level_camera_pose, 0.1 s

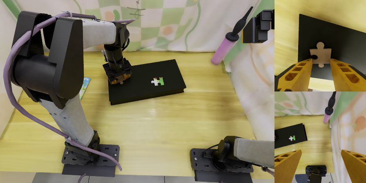R 343 256 310, 4 89 46, 100 -1 -6, 94. L -85 515 370, 1 100 -1, 90 -1 44, 41. Camera 576, -1 86 51, 100 1 0
R586564328504589546600499494094 L479629343501600499590499544041

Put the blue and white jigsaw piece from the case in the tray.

L476619343504599510591492540035
